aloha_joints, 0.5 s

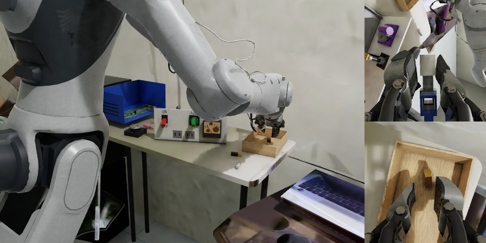R joints -72 -50 77 -78 -51 -18 38, 515 -351 49, 64 27 -72, 36 -93 -3, 25. L joints -20 -84 45 -78 -83 -16 -25, 409 -140 230, -7 -81 -58, -24 -55 80, 19. Camera -517 -756 445, 75 58 -32, 61 -79 0
[-0.341, -1.464, 0.778, -1.354, -1.456, -0.272, -0.438, 0.16, -1.248, -0.878, 1.341, -1.354, -0.890, -0.318, 0.658, 0.21]

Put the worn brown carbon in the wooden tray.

[-0.341, -1.464, 0.778, -1.354, -1.456, -0.272, -0.438, 0.00, -1.355, -0.794, 1.428, -1.525, -0.811, -0.285, 0.736, 0.21]
